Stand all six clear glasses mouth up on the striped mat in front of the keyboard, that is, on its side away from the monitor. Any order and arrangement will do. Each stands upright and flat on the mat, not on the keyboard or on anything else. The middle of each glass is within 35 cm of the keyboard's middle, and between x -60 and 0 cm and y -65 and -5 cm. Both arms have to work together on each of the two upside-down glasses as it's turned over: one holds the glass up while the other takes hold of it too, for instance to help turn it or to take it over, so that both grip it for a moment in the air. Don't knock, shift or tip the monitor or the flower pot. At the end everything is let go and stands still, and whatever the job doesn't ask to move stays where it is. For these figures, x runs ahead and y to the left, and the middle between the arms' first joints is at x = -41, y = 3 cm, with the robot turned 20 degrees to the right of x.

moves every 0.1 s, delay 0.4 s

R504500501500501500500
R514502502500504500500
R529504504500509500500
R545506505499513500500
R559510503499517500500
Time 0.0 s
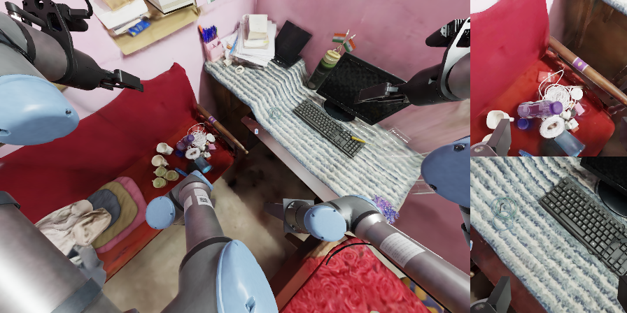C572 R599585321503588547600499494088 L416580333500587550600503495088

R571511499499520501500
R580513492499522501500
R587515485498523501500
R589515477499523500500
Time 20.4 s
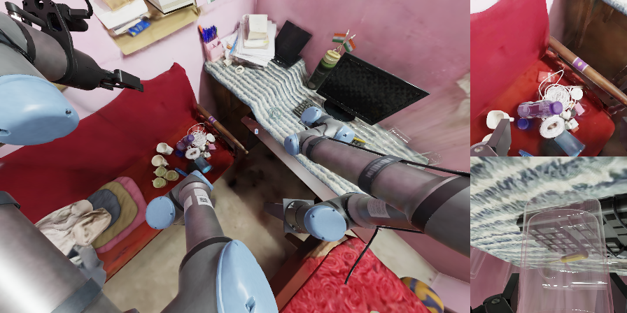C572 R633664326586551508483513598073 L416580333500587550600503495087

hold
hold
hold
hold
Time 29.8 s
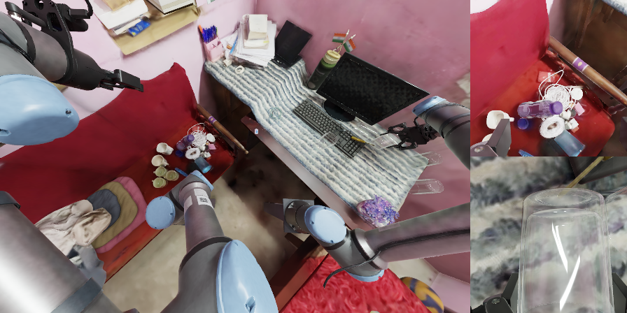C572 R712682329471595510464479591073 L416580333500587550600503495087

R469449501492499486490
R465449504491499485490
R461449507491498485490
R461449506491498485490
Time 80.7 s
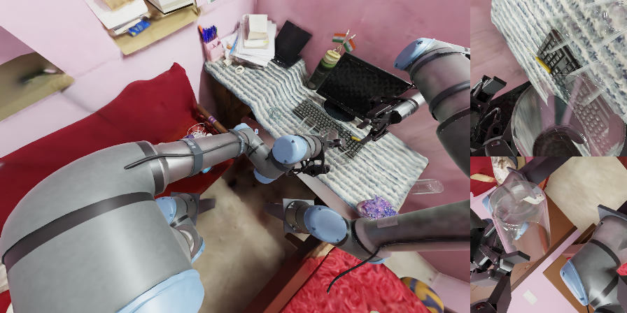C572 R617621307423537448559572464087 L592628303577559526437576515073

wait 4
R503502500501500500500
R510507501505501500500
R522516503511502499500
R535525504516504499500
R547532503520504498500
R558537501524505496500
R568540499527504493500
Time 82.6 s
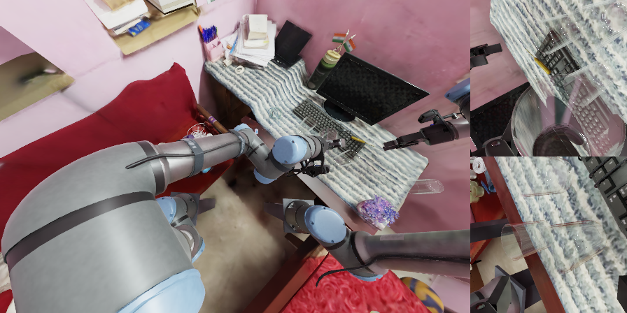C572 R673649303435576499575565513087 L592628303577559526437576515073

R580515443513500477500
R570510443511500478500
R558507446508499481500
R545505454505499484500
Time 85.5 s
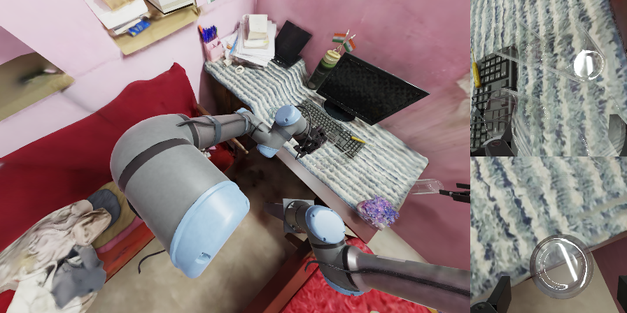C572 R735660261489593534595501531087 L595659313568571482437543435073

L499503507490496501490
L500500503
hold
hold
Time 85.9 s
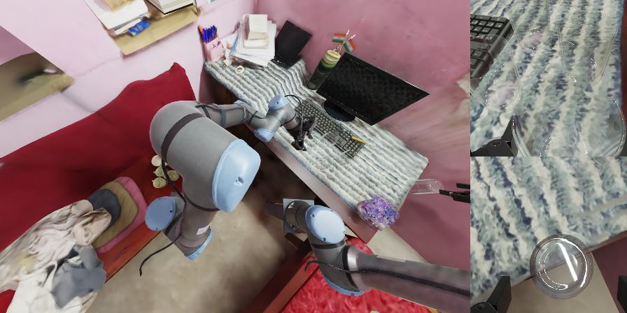C572 R735660261489593534595501531087 L594667319569562463451502413073

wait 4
L500505500
L500510500
L500513500
L500512499
L500509499
L500507499
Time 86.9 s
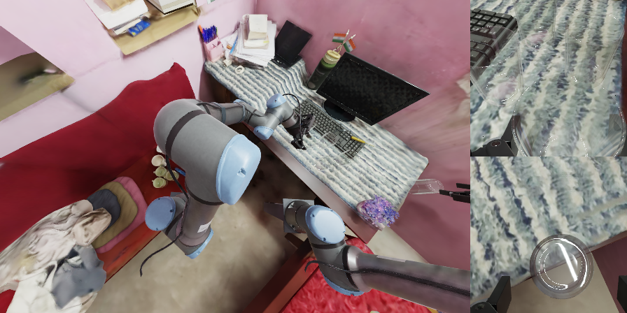C572 R735660261489593534595501531087 L594668320569561462452500412073

L500505499
L500504499
L499503499500500500515
L499502499500500500515
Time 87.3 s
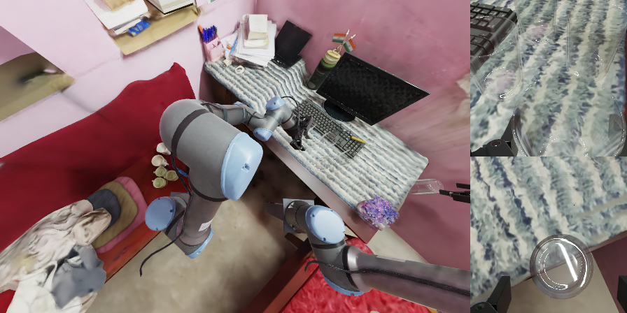C572 R735660261489593534595501531087 L594671320569561462452500412073

L499501499500500500515
L500501499500500500512
L496497502
L491492504
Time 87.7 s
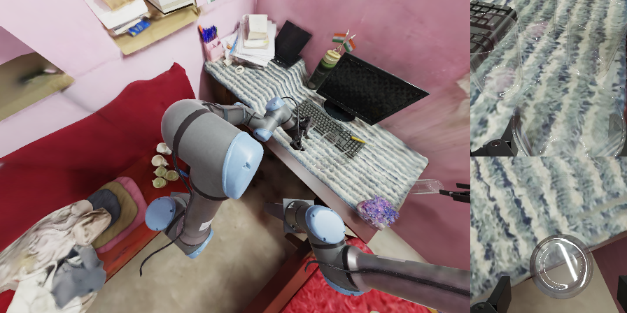C572 R735660261489593534595501531087 L594672320569561462452500412075

L481482508
L474474511501500500500
L471465499507500500500
L471460484512500500500
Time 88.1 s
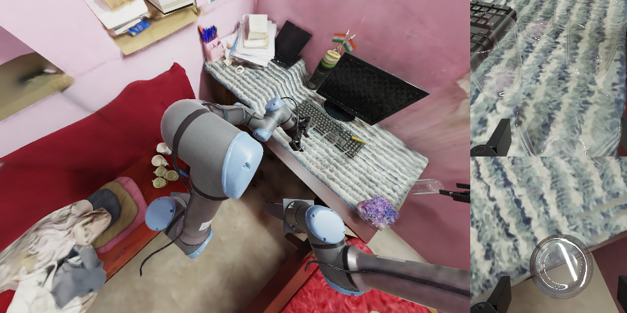C572 R735660261489593534595501531087 L593671321569561462452500412087

L475458467518500499500
L479459461519500499500
L482461456521500499500
L481460456520500499500
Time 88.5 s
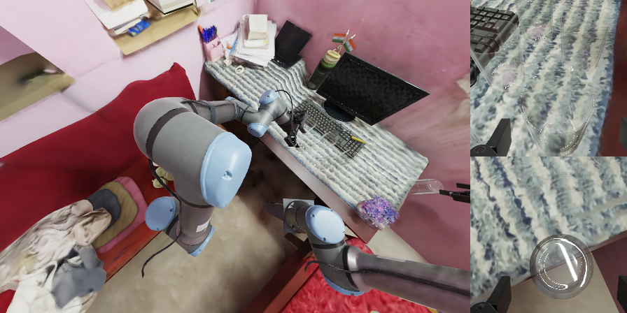C572 R735660261489593534595501531087 L582658319570565469452509413087

L481461456521500499500
L481460457520500499500
L481461457521500499500
L481461457520500498500
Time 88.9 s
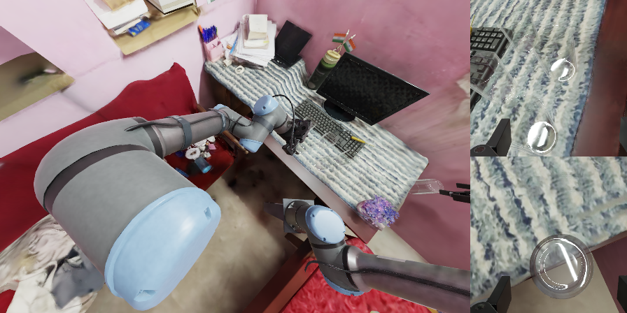C572 R735660261489593534595501531087 L576645306570569484453529417087

L483466462518500499500
L486470467515500499500
L492483482514505500500
L496493492515511501500
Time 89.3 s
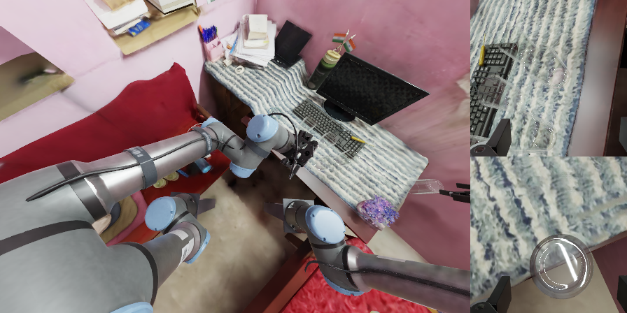C572 R735660261489593534595501531087 L568630290572570502453550427087

L500501500522520504500
L500502499527526505500
L500501499531529505500
L500501500531530505500
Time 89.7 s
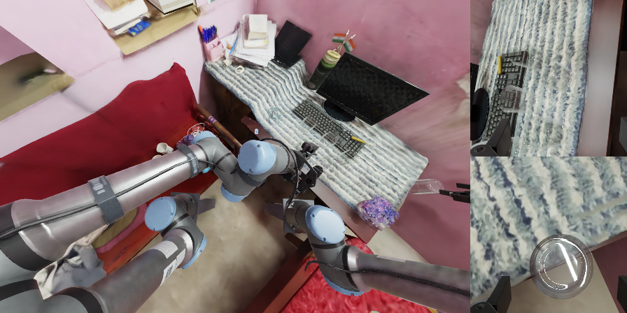C572 R735660261489593534595501531087 L565623282573568511450564441087

L499501500526524504500
L499501500520519504500
L500501500510509502500
L500500500504504501500
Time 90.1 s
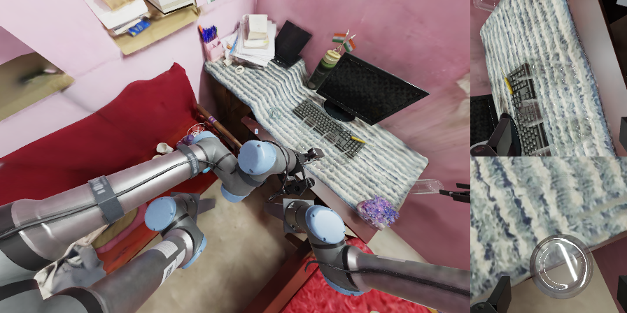C572 R735660261489593534595501531087 L565623282572568511433573488087

hold
hold
hold
hold
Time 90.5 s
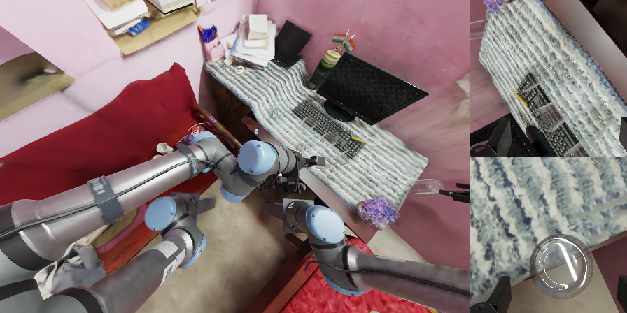C572 R735660261489593534595501531087 L565623282572568511431571512087

R500505502500501500495
R499510503500501500495
R498514504500500500495
R497515504
R498516505
R498516505
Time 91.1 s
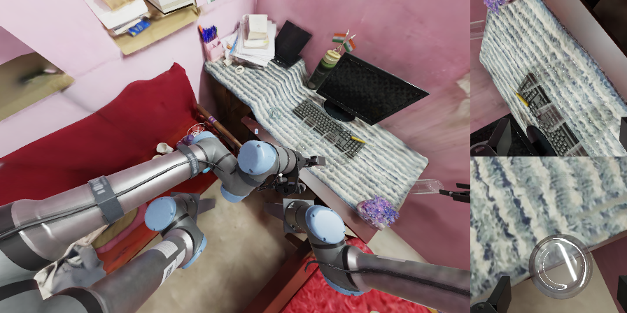C572 R735662262489594534595500530082 L565623282572568511431571512087

R498515506
R497515505
R497513505
R498511504
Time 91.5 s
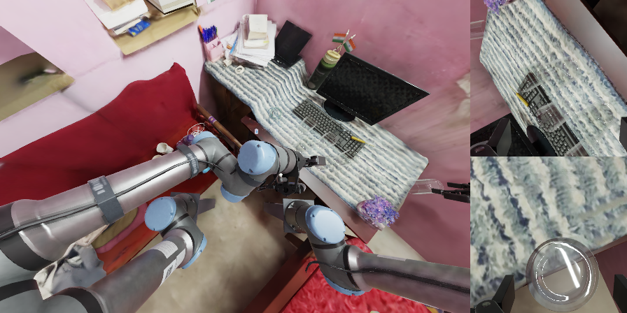C572 R735667263489594534595500530082 L565623282572568511431571512087

R498507503
R499506502
R499503501
R499502501
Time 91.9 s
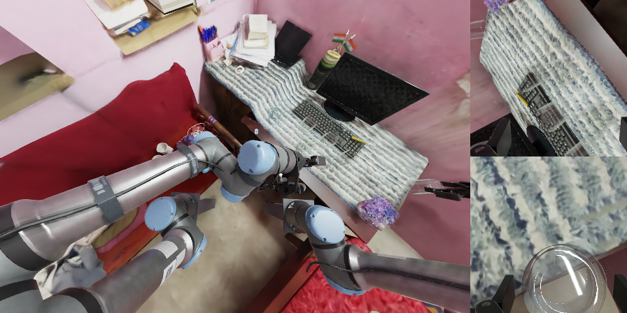C572 R734672265489594534595500530082 L565623282572568511431571512087

R499500501500501500460
R499499500500501500460
R499499500500500500460
R499498500501500500460
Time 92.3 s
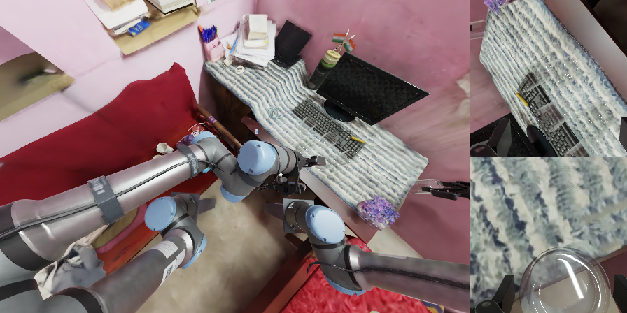C572 R734673265489594534595500530082 L565623282572568511431571512087

R500498500501500500460
R500497500500500500460
R499492500
R499487501
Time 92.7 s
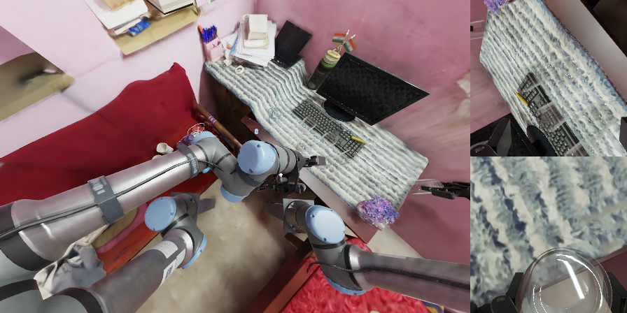C572 R734673265489593534595501530068 L565623282572568511431571512087

R497474503
R495466505
R486457514499500504490
R480454523498500507490
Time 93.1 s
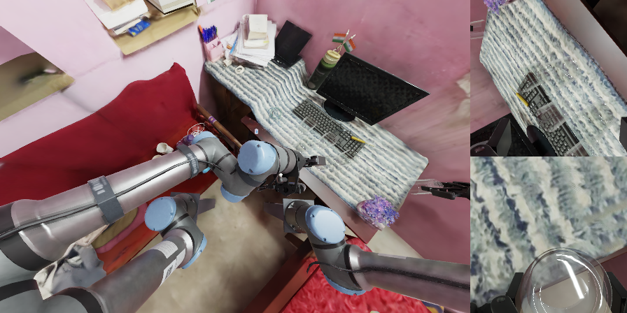C572 R733670265488593534595501530068 L565623282572568511431571512087

R473452532497500510490
R470453535497500511490
R469454536497500512490
R469455536497501511490
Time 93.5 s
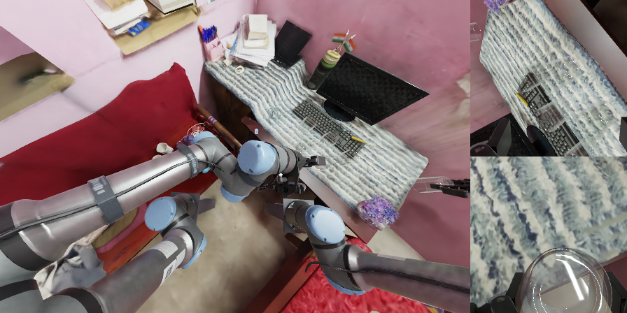C572 R729658270484593532595506530068 L565623282572568511431571512087

R474461530497501509490
R477466526497500508490
R488480514499500505490
R495490507
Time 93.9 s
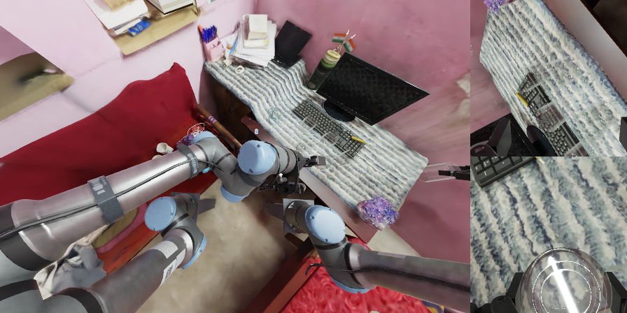C572 R717641284469591528593523529068 L565623282572568511431571512087

hold
hold
hold
R494501505499500501490
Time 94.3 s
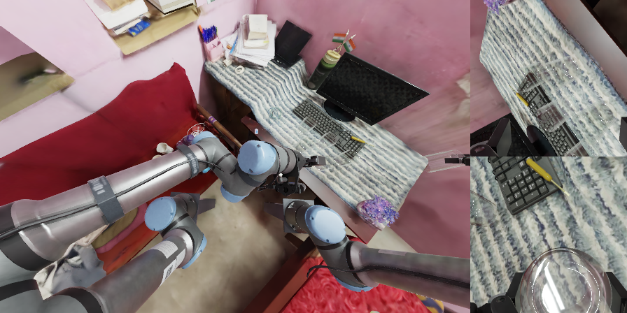C572 R713634289464589527592529528068 L565623282572568511431571512087

R476505517496500506490
R449510534492500513490
R421513547487500519490
R398514553482500523490
R380512550475499525490
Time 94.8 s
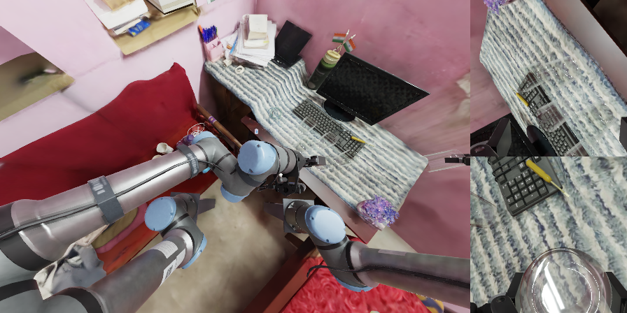C572 R710635291462589525591531528068 L565623282572568511431571512087

R369508541469499525490
R364503528464498522490
R365498514460497518490
R373493502458495513490
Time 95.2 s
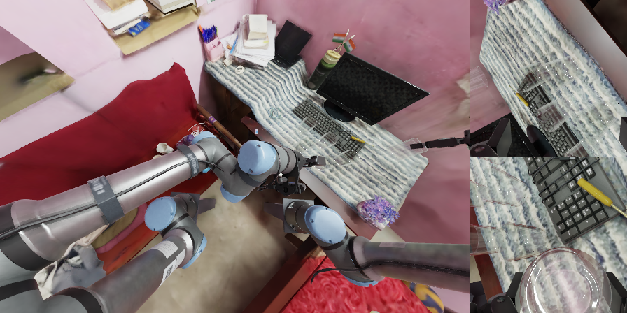C572 R676640309439579507578560517068 L565623282572568511431571512087

R386489492459494508490
R403487485462494503490
R422487482467494500490
R443489483474495499490
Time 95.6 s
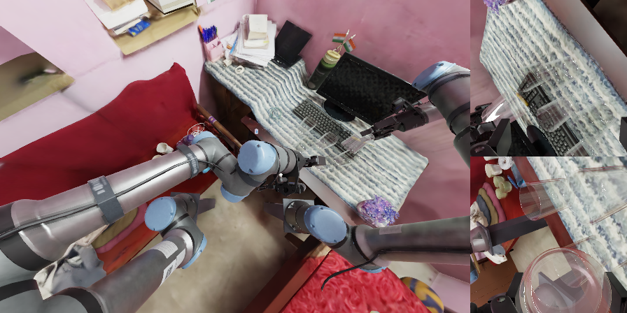C572 R627640316422555471561578485068 L565623282572568511431571512087

R465492488484497499490
R485496494493499499490
R496498498
hold
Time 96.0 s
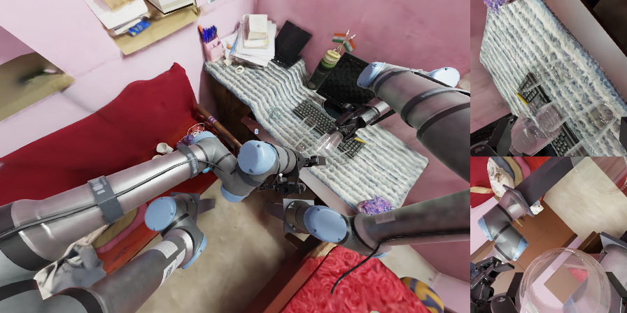C572 R595636310424533444562565456068 L565623282572568511431571512087

hold
hold
hold
hold
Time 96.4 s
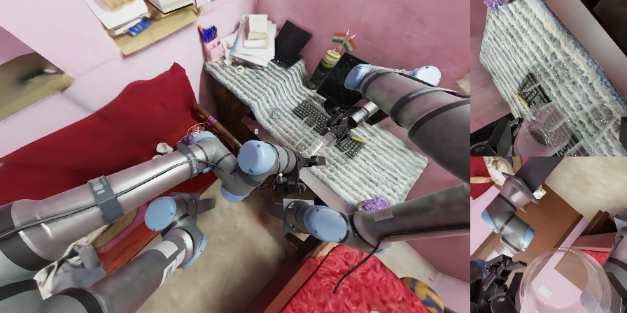C572 R593635309425532442562563453068 L565623282572568511431571512087

hold
L503501504503501501500
L513502515512505503500
L525505527522510505500
L534507536529514508500
L537510536531515509500
L534509531528513509500
L523508520519509506500
L511504509508504503500
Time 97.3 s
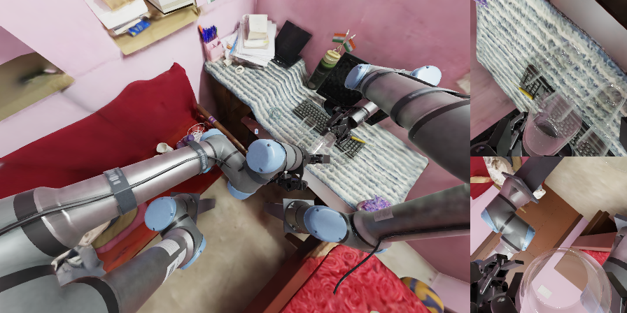C572 R593635309425532442562563453068 L574624292569569521429559539087

L503502502
hold
hold
hold
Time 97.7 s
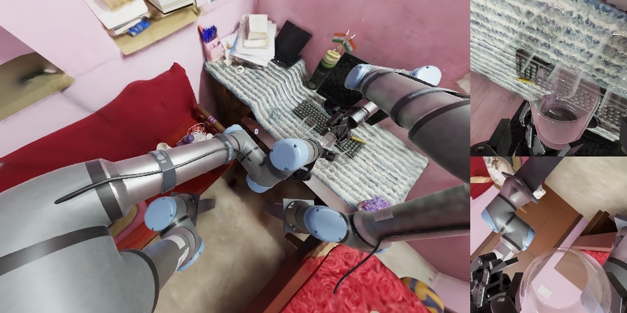C572 R593635309425532442562563453068 L581627299567568529431544557087

L504505501
L507508503
L510511505
L510510505
L510511505
L510511504
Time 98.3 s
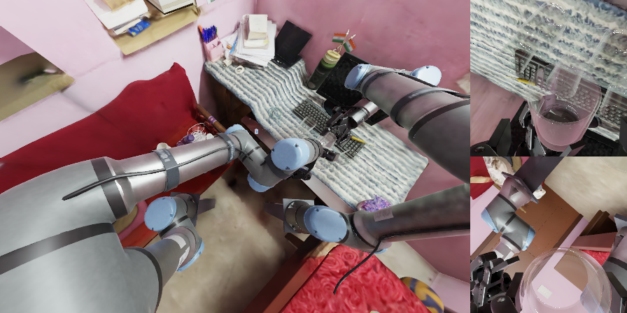C572 R593635309425532442562563453068 L583628299567568529431544557087

L510511505
L511511505
L510510505
L509510504
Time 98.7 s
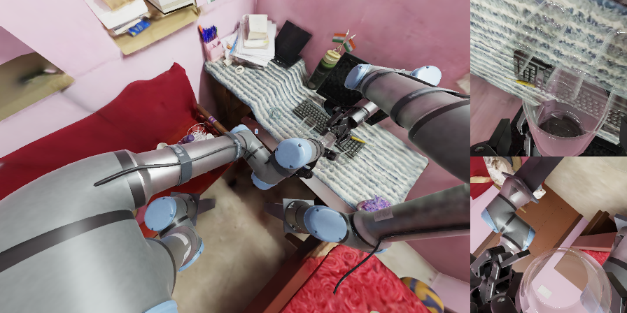C572 R593635309425532442562563453068 L586632301567568529431544557087

L507507503
L505506503
L502503501
L501501501
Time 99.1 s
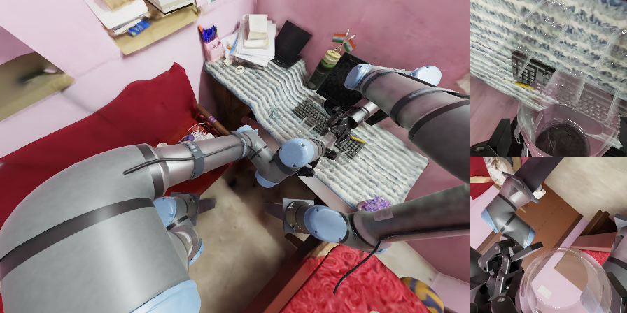C572 R593635309425532442562563453068 L590636303567568529431544557087

L500499500500500500460
L500500500500500500460
L500500500500500500460
L500499500500500500460
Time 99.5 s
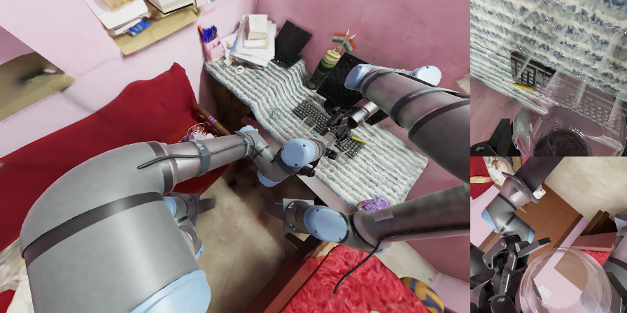C572 R593635309425532442562563453068 L591637303567568529431544557087

L499500500500500500460
L499500500500500500460
hold
hold
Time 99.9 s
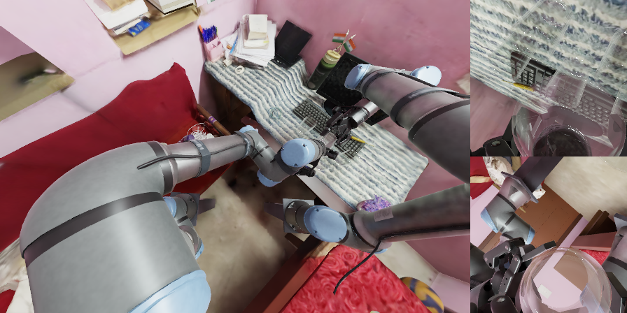C572 R593635309425532442562563454068 L591637303567568529431544557073

hold
hold
R500500500501500500520
R500500500501500500520
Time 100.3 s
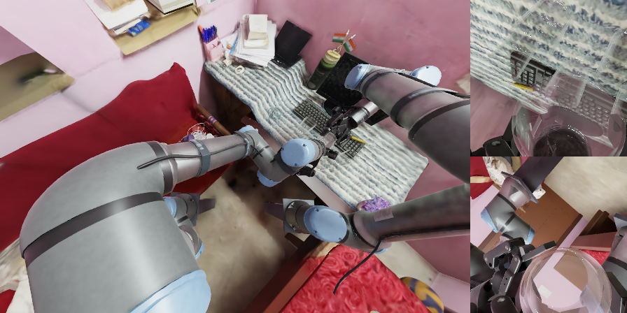C572 R593635309425532442562563453068 L591637303567568529431544557073

R504498503500500500520
R509497506500499500515
R513496509
R513497509
R512496509
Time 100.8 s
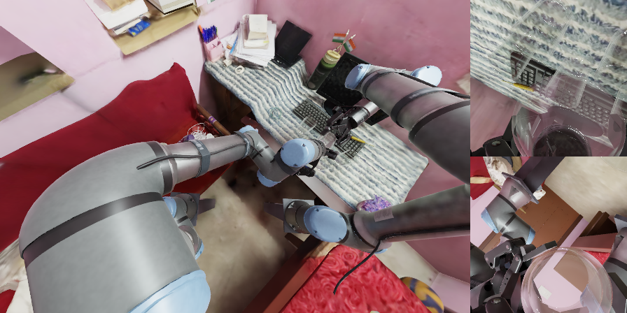C572 R593634309425532442562563454087 L591637303567568529431544557073

R513496509
R513496510
R513497510
R518490502 L500493500498497499490
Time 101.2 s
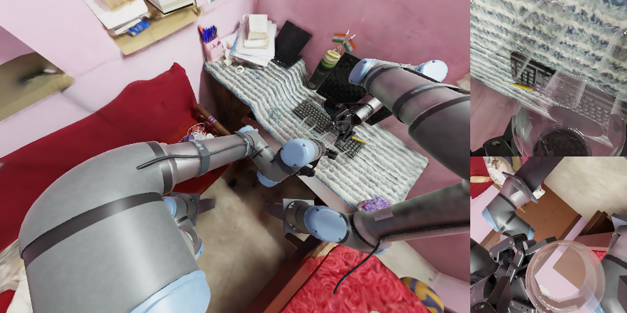C572 R597633312425532442563563454088 L591637303567568529431544557073

R523484493 L500486500495495498490
R531475486 L501476500490490496490
R534471484 L501473500487487494490
R533472485 L501474501486485493490
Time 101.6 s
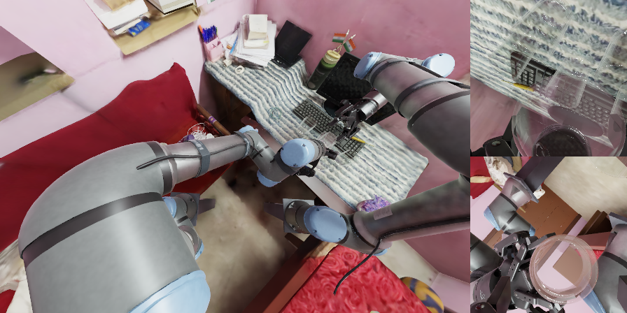C572 R602630315425532442563563454088 L591637303567568529430544557073

R528477487 L501478500486485493490
R517487493 L501486500486486494490
R508495497 L501493500485485494490
L501499500480480491490
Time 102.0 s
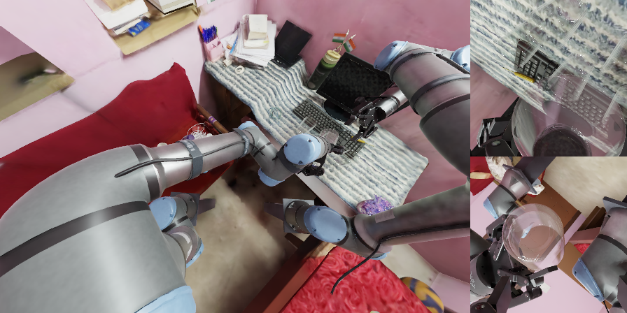C572 R614620309425532442562563454087 L591628303567568529426557535073

L501499500475474488490
L501499500477476489490
L500501500481481492490
L501501500491491496490
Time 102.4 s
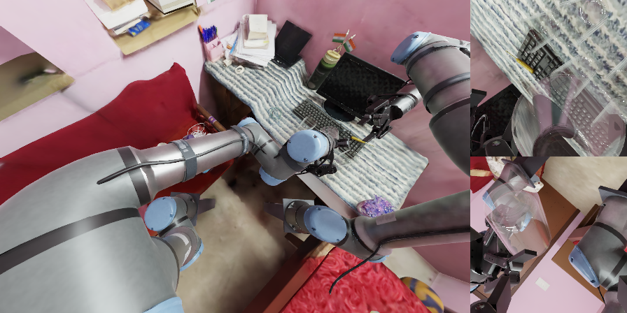C572 R617617308425532442562563454087 L591625303567569529426567511073

L501500500496496498490
hold
hold
hold
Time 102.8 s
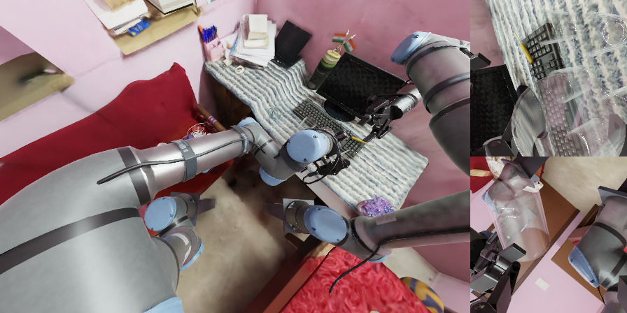C572 R617617308425532442563563454087 L591625303567568529437573474073

L501502501499499500490
L500507506496497499490
L499513514491493497490
L498519523486489494490
L496525530482486493490
L494530535478484492490
